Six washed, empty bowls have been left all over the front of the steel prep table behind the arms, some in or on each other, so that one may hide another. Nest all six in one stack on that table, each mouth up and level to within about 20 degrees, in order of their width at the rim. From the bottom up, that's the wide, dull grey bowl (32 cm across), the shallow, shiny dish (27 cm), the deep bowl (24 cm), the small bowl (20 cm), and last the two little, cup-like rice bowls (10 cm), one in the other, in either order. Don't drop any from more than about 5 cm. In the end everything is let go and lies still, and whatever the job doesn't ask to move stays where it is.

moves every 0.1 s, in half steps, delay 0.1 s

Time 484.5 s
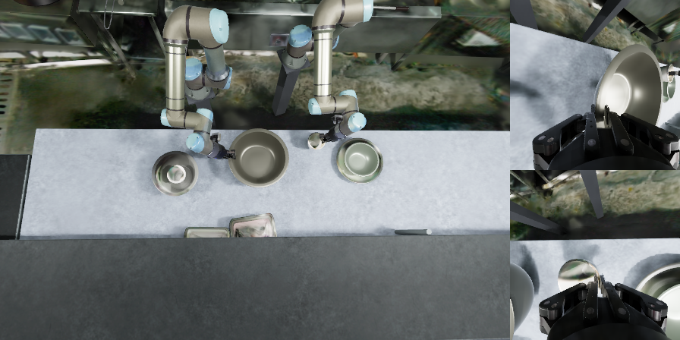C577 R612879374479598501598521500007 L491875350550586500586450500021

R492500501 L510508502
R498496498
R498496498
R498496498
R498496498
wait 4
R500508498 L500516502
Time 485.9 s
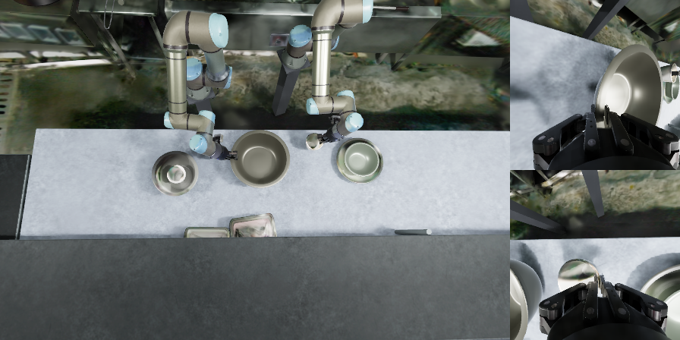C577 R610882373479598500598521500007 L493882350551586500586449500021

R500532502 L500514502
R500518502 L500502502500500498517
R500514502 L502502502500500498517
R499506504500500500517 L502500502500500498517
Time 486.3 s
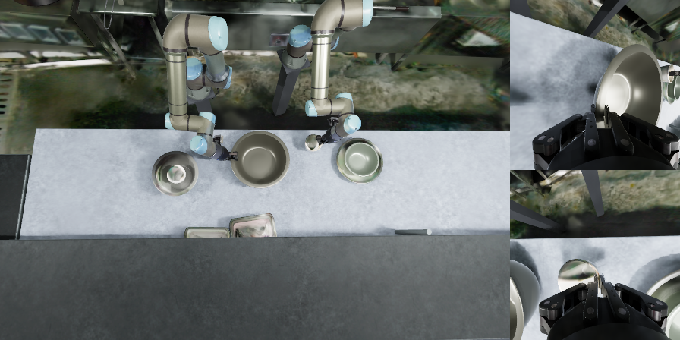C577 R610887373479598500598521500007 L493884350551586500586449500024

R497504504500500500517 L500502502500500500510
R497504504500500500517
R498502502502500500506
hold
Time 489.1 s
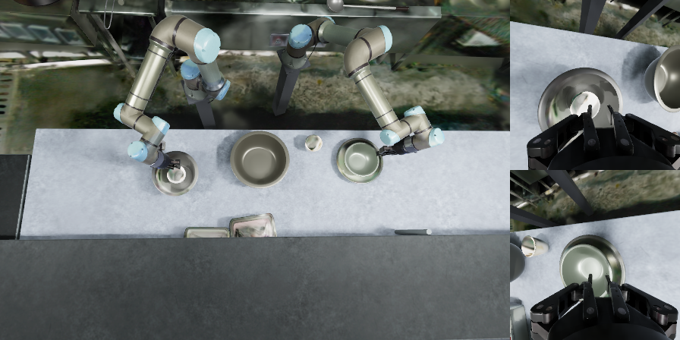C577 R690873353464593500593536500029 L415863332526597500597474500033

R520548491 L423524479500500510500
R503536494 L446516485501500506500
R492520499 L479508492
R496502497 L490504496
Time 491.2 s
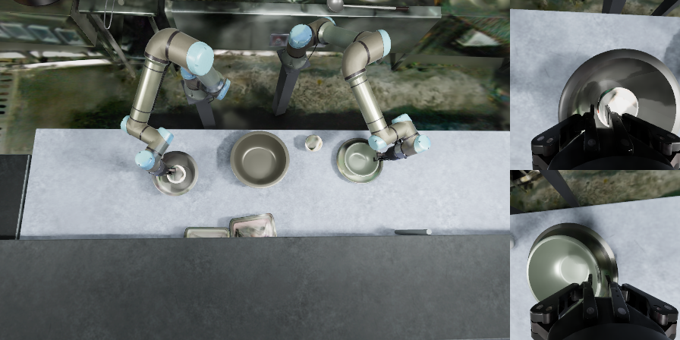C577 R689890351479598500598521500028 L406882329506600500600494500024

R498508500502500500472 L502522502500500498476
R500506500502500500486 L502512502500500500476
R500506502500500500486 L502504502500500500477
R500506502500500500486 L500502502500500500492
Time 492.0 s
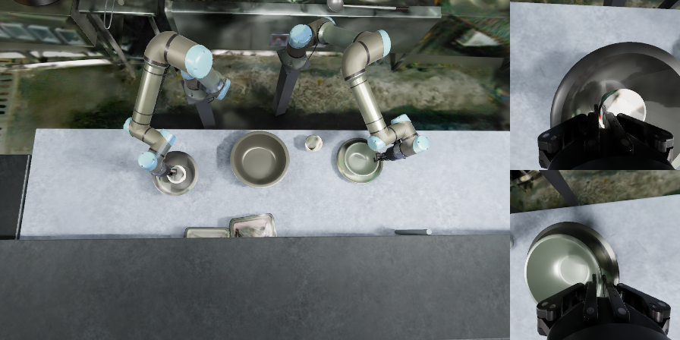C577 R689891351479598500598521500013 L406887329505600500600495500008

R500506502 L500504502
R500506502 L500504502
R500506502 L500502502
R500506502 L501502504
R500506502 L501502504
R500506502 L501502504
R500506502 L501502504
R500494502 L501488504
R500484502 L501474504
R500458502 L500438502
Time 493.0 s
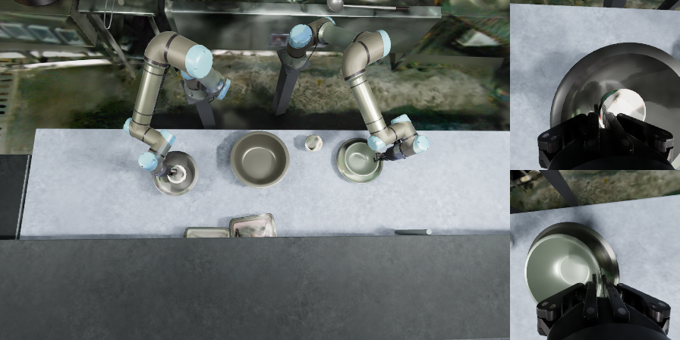C577 R689890351479598500598521500013 L406886329505600501600495500007

R500434500 L498412500498500500493
R493420495 L498390498498500500494
R485422491500500500489 L500388500498500500494
R457434476500500502490 L500386500
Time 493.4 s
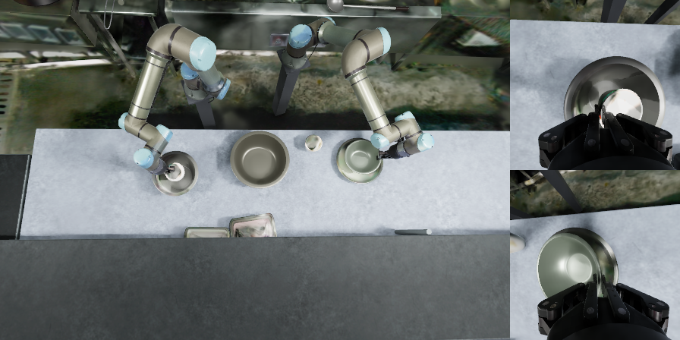C577 R688880351479598501598521500010 L406871329505600501600495500006

R434448468499500506490 L502386502
R403468453499500508490 L523406520500498498494
R389476449499500508490 L544424540499496496494
R378488443499500508490 L581460573499490492494
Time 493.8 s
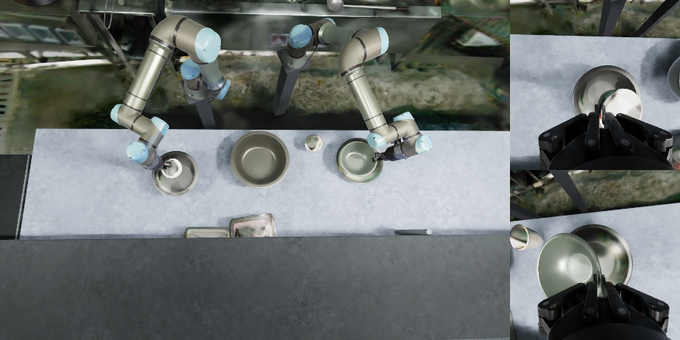C577 R675872345475597501597525500010 L408852331506600501600494501006

R378492445499500508490 L600480592500488490494
R384496446499500508490 L605498597500488490494
R391494451499500508490 L594500589500490490494
R399502452499500508490 L587532582500490490494
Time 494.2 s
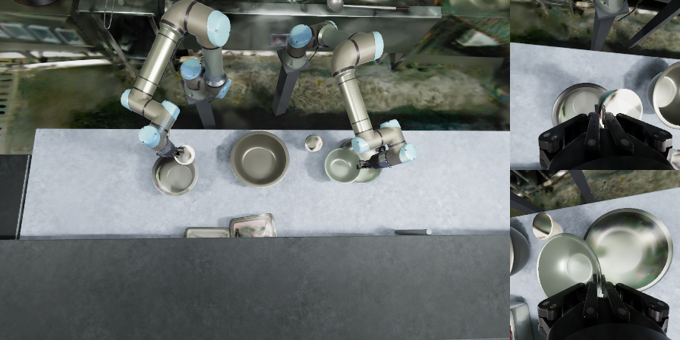C577 R653872335470596501596530500010 L425849347512599501599488507006

R402510455499500508490 L587560582502490490494
R408530458501500508490 L584596577501490492494
R411544460501500508490 L579608572501492492494
R421550464501500506490 L567610560499492494494
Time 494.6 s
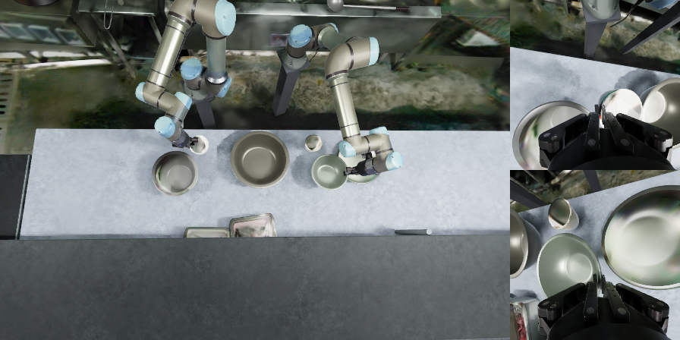C577 R636874327466594500594534500010 L440861361517598503598483513006

R428548467 L556598552499494494494
R451536477499500504490 L539570535
R466526484 L526548525
R487510494 L512520510
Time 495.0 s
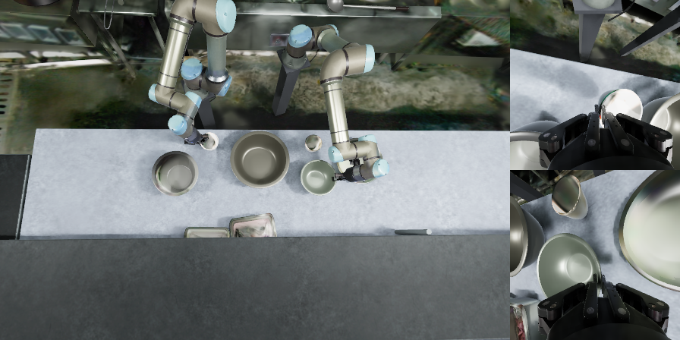C577 R624882322463593500593537500010 L450877370520598503597480517006

R492504497 L507508505
hold
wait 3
R499508496 L500508500500498502494
R499516494502500498490 L498518500
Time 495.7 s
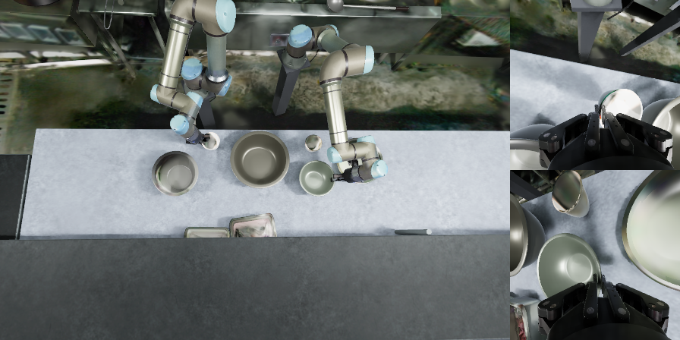C577 R623883321462593500593538500010 L451879371520598503596480517006

R499530492 L498534500501498506494
R499536492 L498542500
R501534494 L500538500
R500528498 L500528502
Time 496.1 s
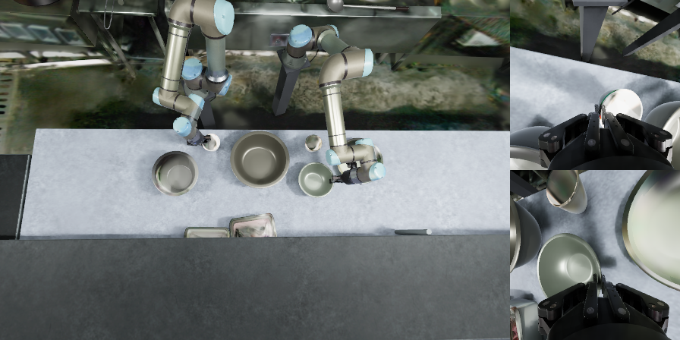C577 R623888320463593501593537500010 L451884370517598504597482517006

R500516500 L500516502
R500510500 L500510502
R500504500502500498517 L500504500500500502517
R498502500502500498517 L502502502500500502517
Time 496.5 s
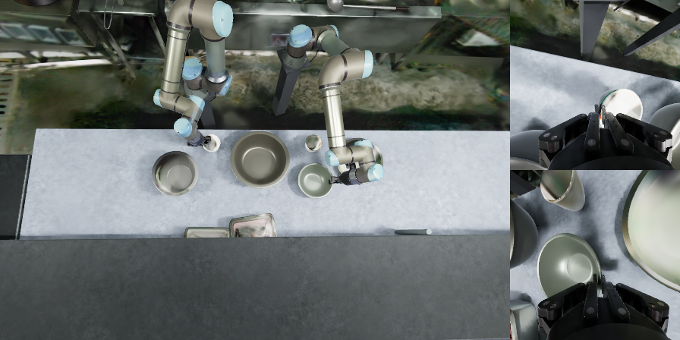C577 R623891320463593501593537501010 L451887370517598504597482517006

R498500500500500500517 L502500502500500500517
R500500502500500500506 L500500502500500500507
hold
R502496500
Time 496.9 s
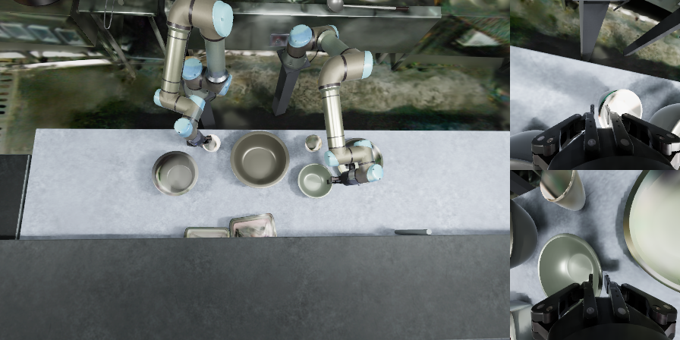C577 R622891320464593502593536501027 L451887371517599503597483517023

R500496498
hold
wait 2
R504488501 L498490500
R508476499 L496480499
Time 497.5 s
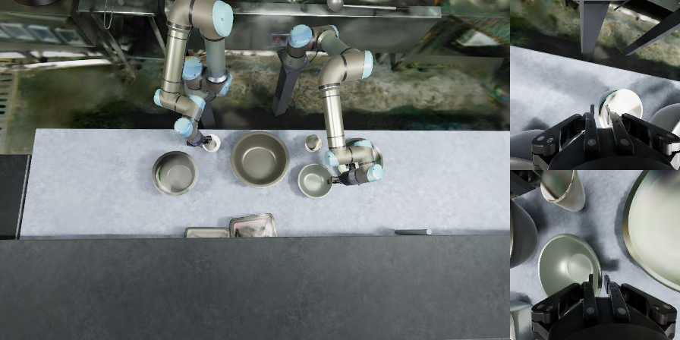C577 R623891320464593502593536501027 L451887371517599503597483517023

R522450500 L490454496
R534432502 L485436495
R564432519499496506500 L465424482501502496500
R585444535498492510500 L448428473501504494500
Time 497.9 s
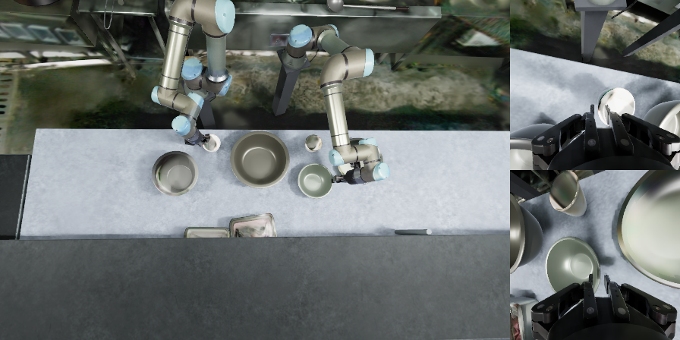C577 R627882320463593502593537501027 L449879370517598504597483517023

R610468555498488514500 L425440455502506490500
R617480563498486514500 L411454448502506488500
R626496572499486516500 L395466437501508484507
R629502575499484518500 L388474434501508484507
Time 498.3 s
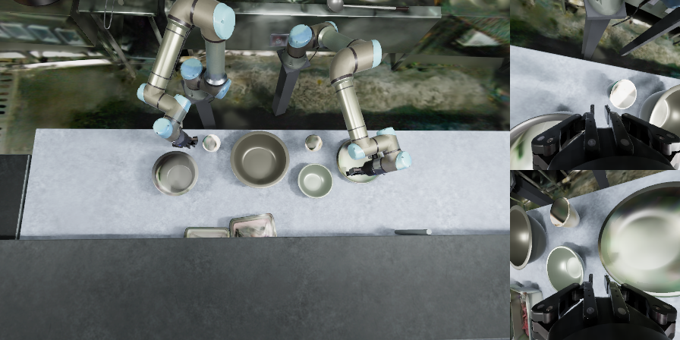C577 R646875330456590498589544507027 L435868363523597504596477514023

R631508577497484518500 L382480429501510482509
R630512579497484518500 L382482429503508482500
R630514579497484518505 L382482429501508482506
R633512578497484518505 L380482429501508482500
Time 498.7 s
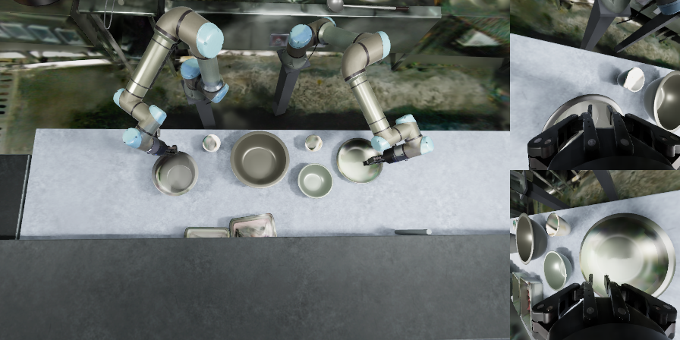C577 R670875344447584491583554515027 L414864350534594503594466508032

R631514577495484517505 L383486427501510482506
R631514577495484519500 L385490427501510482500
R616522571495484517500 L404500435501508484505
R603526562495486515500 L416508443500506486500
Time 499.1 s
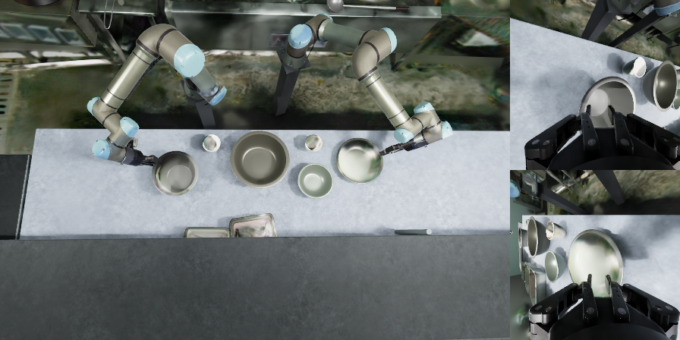C577 R697877359438576481573565522032 L391861335545589501589455502038

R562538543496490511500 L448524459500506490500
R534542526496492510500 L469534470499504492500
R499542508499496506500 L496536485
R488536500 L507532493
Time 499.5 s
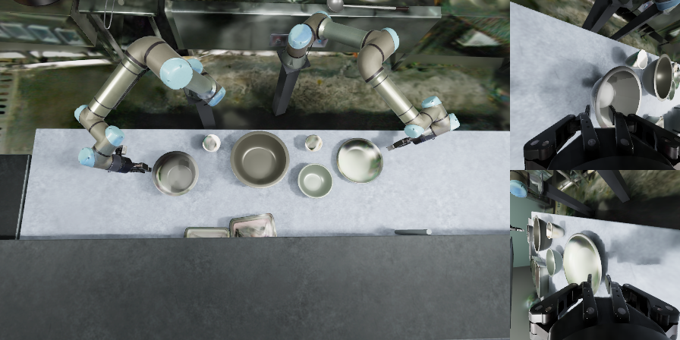C577 R705882365435572476568569525032 L385866330550587500587450500041

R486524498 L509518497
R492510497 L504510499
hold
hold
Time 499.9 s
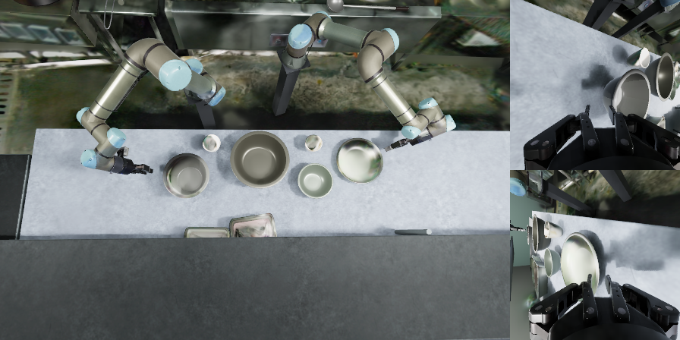C577 R703886365434572476567570525032 L385868329550586500586450500041

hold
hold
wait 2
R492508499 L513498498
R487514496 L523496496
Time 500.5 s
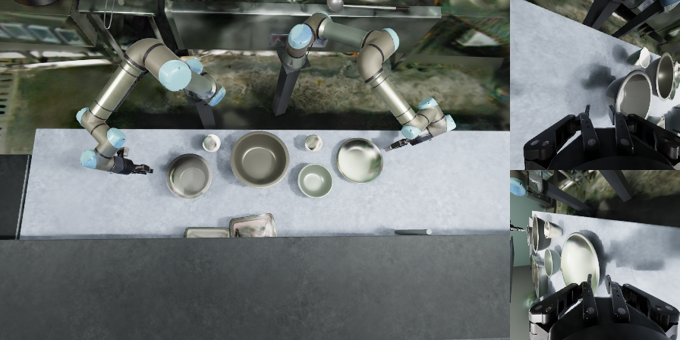C577 R703886365434572476567570525032 L386869329550586500586450500041

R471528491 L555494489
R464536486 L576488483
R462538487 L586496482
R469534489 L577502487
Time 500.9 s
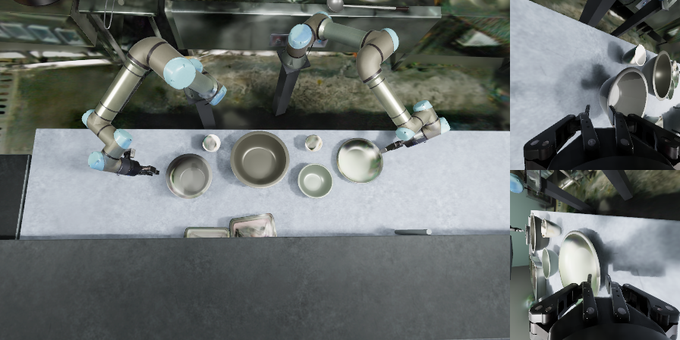C577 R698891363434572476567570525032 L395868327551586500586449500041

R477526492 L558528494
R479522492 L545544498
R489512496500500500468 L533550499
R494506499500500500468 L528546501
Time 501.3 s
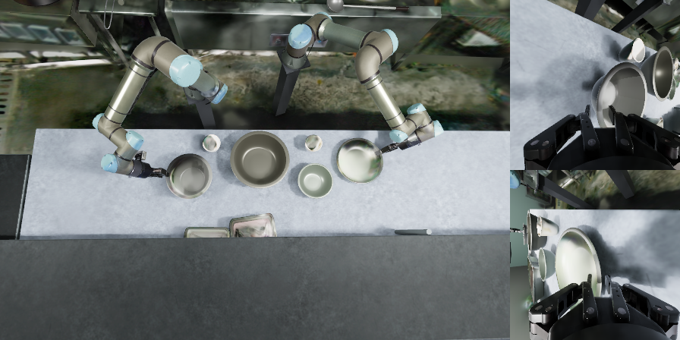C577 R694896361434572477567570525031 L406873326550586500586450500041

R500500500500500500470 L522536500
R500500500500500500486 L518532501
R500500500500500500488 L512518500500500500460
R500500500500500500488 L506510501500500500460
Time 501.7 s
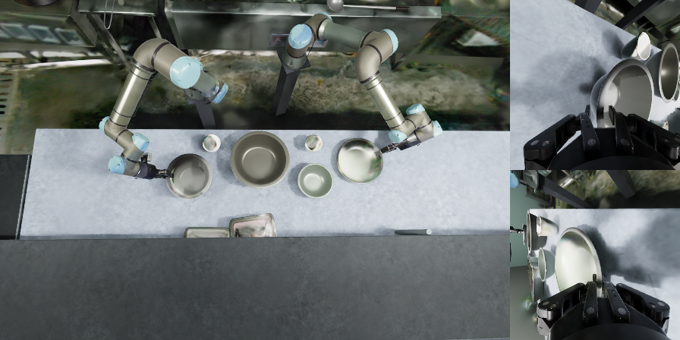C577 R693896361434572476567570525012 L410880326550586500586450500040

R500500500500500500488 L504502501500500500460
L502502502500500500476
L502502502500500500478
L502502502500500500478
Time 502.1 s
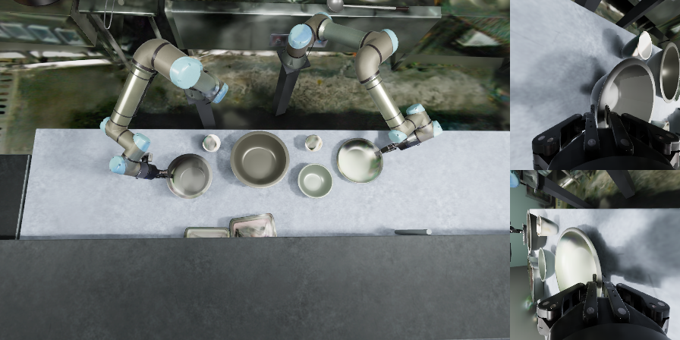C577 R693896361434572476567570525012 L410880325550586500586450500022

R500488500 L502500502500500500478
R500474500
R480440501
R462416499
R423404499
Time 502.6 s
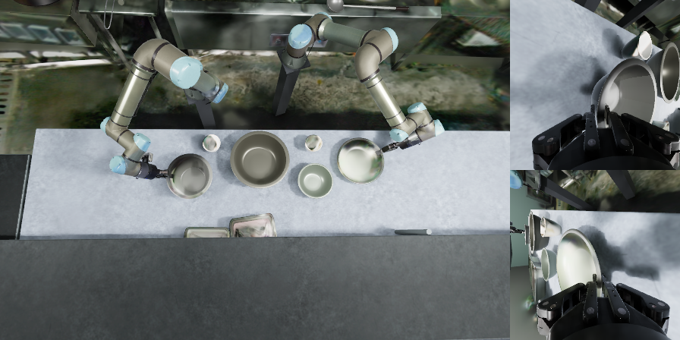C577 R690888361434572477567570525012 L410880326550586500586450500022

R401410497
R375418497
R368420498
R360430498
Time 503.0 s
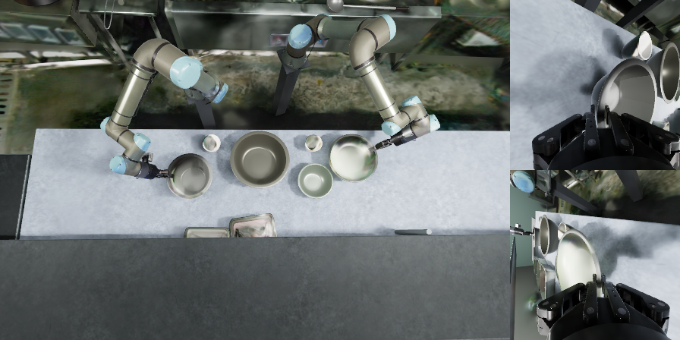C577 R670873361434572477567570525012 L410880326550586500586450500022

R356434498
R350446497
R348452498
R346466498
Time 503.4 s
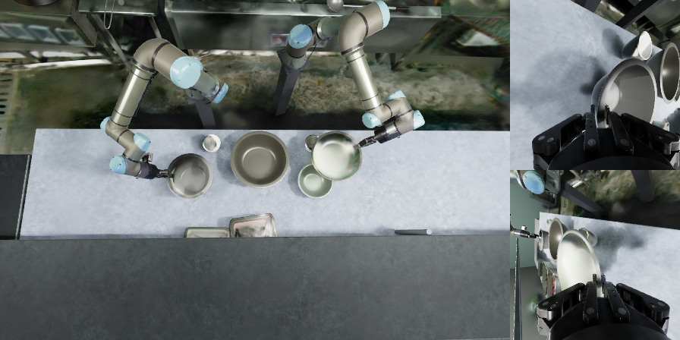C577 R646864361435572477567569525012 L410880326550586500586450500022

R346472498
R344484498
R344488498
R342496499
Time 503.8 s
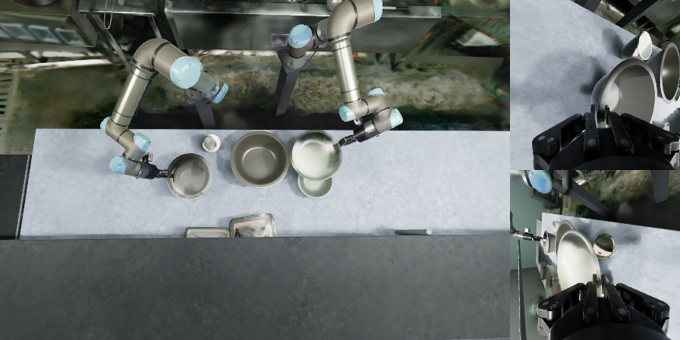C577 R618859360435572477567569525012 L410880326550586500586450500022

R342500499498500502490
R344506500
R344510498
R344516498
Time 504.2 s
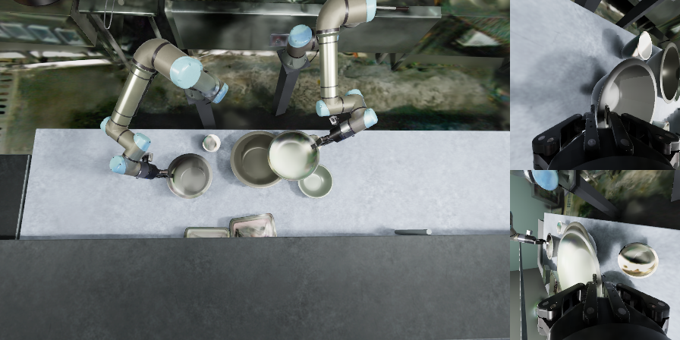C577 R589860360434571476567570525012 L410880326550586500586450500022

R344520500
R362524501
R378524499
R419522498
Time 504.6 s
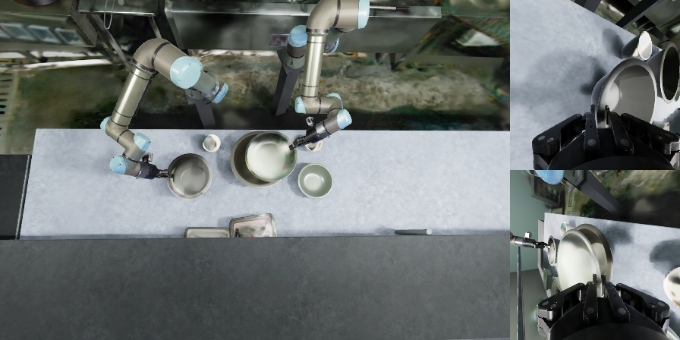C577 R563864360434571476567570524012 L410880326550586500586450500022

R443516498
R478508500
R490504500
hold
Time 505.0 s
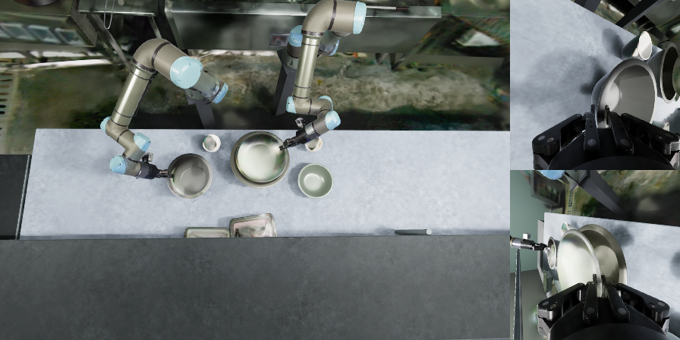C577 R553866360434571476567570525012 L410880326550586500586450500022

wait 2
R500508502501500496490
R497518504502500490490
R495532505505500485490
R497536506505500483490
R499532504504500487490
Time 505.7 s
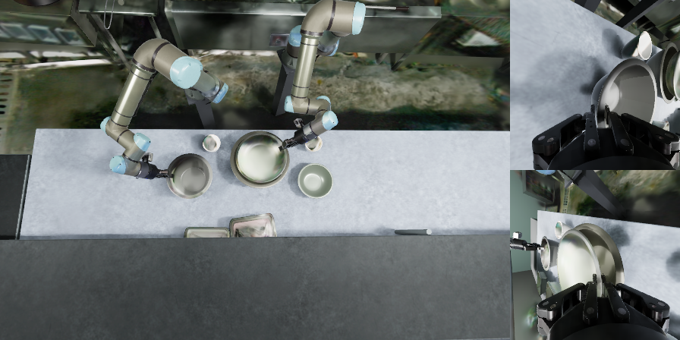C577 R553870360439576477571565526012 L410880326550586500586450500022

R499528504501500492490
R500516502
R498510502
R494498497500500500514
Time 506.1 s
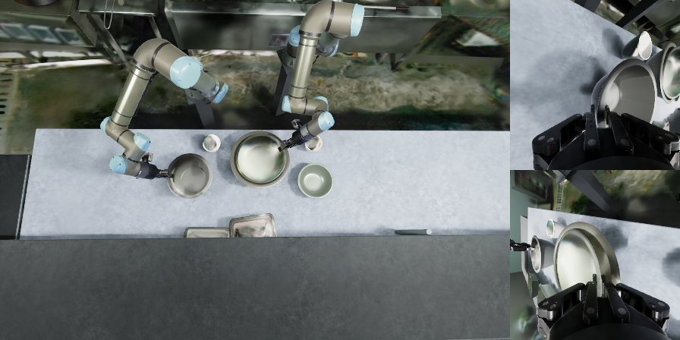C577 R553874361443579478574561526012 L410880326550586500586450500022

R490494496500500500513
R500480500500500500516
R513472506500500500506
R531460509504500487510
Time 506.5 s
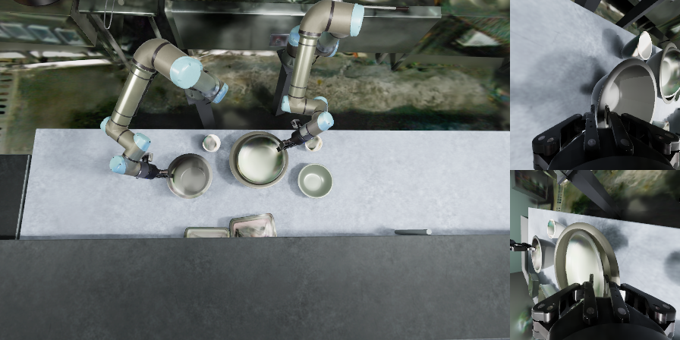C577 R553872361443579478574562526027 L410880326550586500586450500022

R539460511510500475508
R541472507521500449520
R539488507526500431512
R528496503526500433516
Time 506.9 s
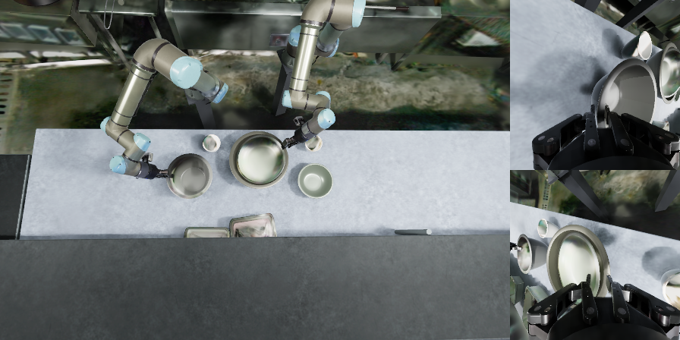C577 R560867362466593488588536532047 L410880326550586500586450500022

R522496502519500450505
R510498500510500477505
R504500501504500490500
hold
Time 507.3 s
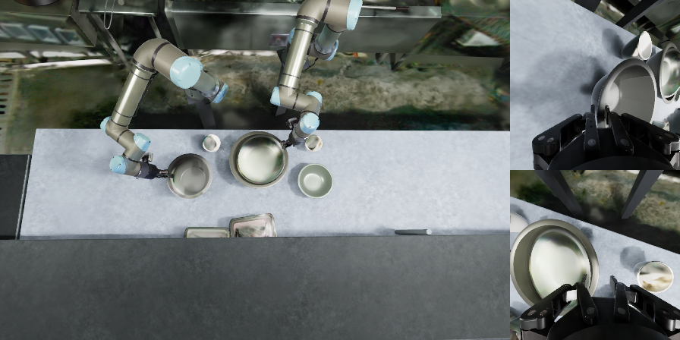C577 R563866362487599496593514534052 L410880326550586500586450500022

hold
R498514502
R494524499
R490538498
R490542498
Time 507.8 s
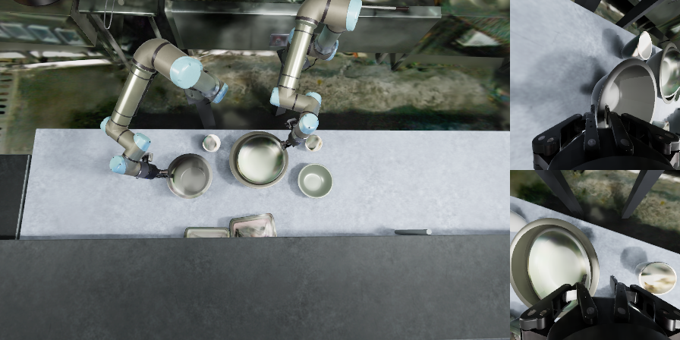C577 R562869362487599495593514534052 L410880326550586500586450500022

R494542501
R498536502
R500530500
R500530500
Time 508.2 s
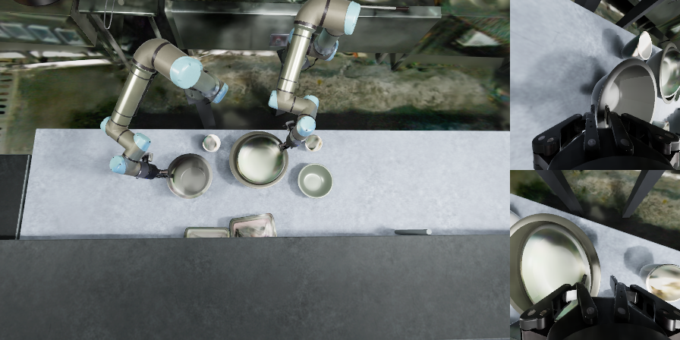C577 R561875362487599495593514534052 L410880326550586500586450500021

R500528502
R502526502
R502516502
R502508500
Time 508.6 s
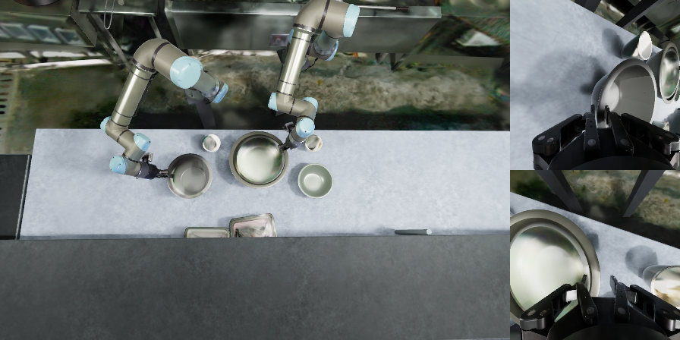C577 R561880362487599495593514534052 L410880326550586500586450500022

R502504502
R502502502
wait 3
R502492500 L500486500
R502480500 L502474500
R513458496 L518440503
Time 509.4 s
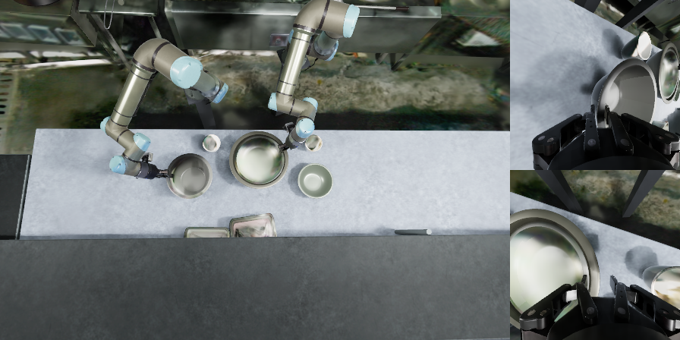C577 R561880362487599496593513534052 L410878326550586500586450500022

R524440492 L535418508
R552442481497500506500 L566398515
R572450472497500508500 L584398520
R599472456496500511493 L607402526
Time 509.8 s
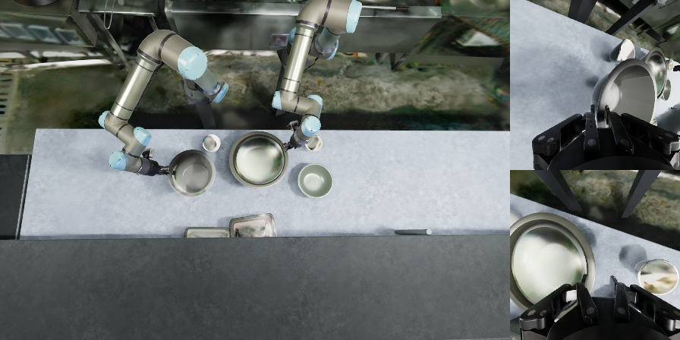C577 R569870360485599495593516534052 L419861328550587500587450500022

R608486450496500511493 L617406530
R619500443496500511490 L630420534
R621500444494500511500 L634430535
R624504442496500511493 L644456539
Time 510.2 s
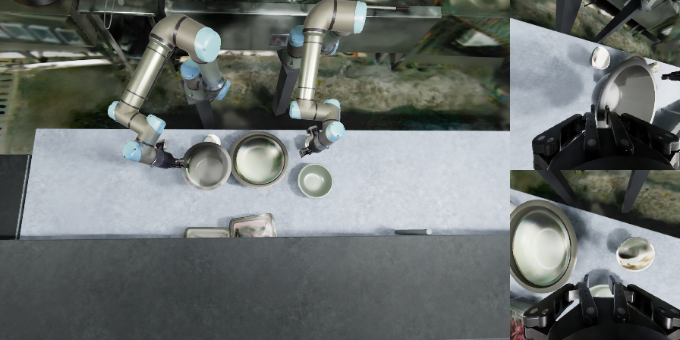C577 R587868351479597493591522534043 L439847333550587500587450500022

R624506442496500513500 L649470540
R622510440496500513493 L653496541
R622514440494500513500 L651506540
R609524444496500511494 L651522540
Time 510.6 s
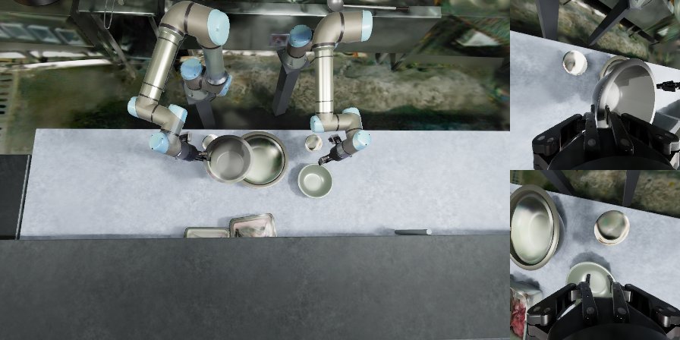C577 R610870341471595490589531533036 L465842340550587500587450500022

R596530448496500510500 L651526540
R562540460497500508500 L634532535
R540546468 L617530530
R509542481 L579522522
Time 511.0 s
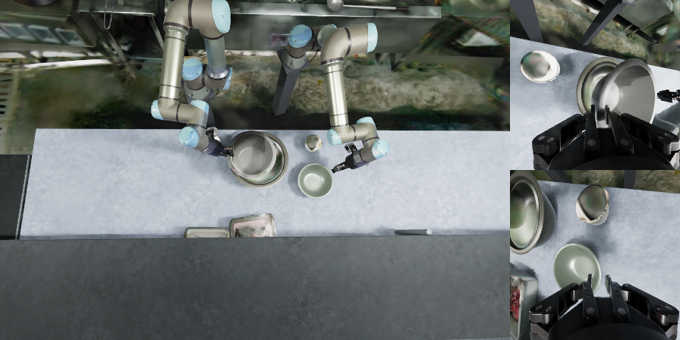C577 R625876332466593488587537532031 L491847346550587500587450500022

R498532487 L556518516
R492516497 L523510508
R494510499 L511508504
L502504500
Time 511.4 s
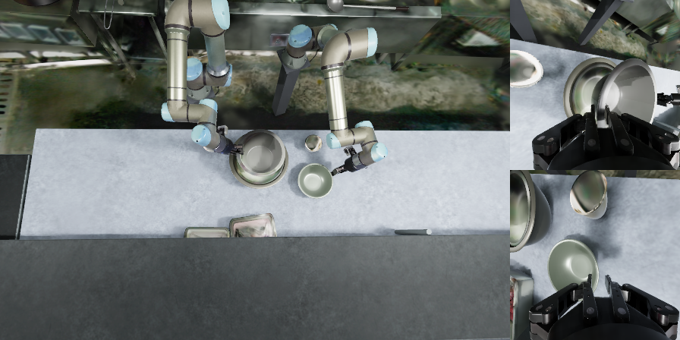C577 R626881330465593487587537532031 L500849349550587500587450500021

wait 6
R496512497 L500510502
R490522496 L502522502
R485538495 L503548505502500502490
R481544495 L505566505
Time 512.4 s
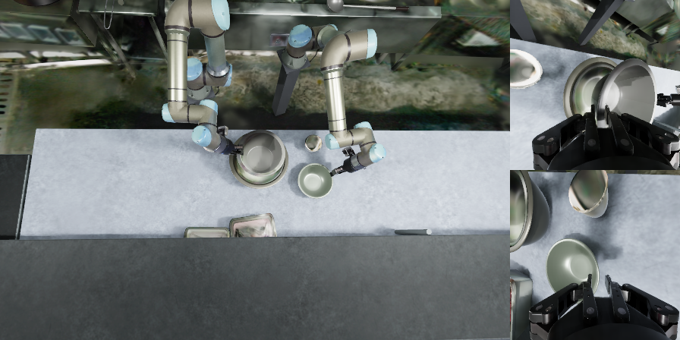C577 R625884330465593487587537532031 L501852349550587500587450500021

R483544495 L503568505
R487536496 L502558502500500502490
R494520497500500500468 L500540500
R496510497500500500468 L500532502
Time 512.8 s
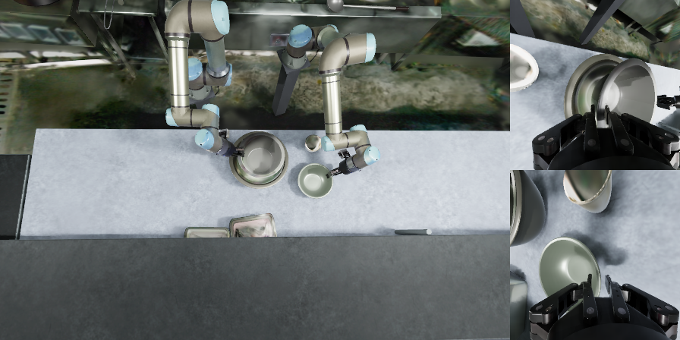C577 R621891329465593487587537532030 L501864350549587500587451500021

R500500500500500500470 L500516502
R500498500500500500487 L500510502
R500498500500500500489 L500502500500500500517
R500498500500500500489 L500502500500500500517
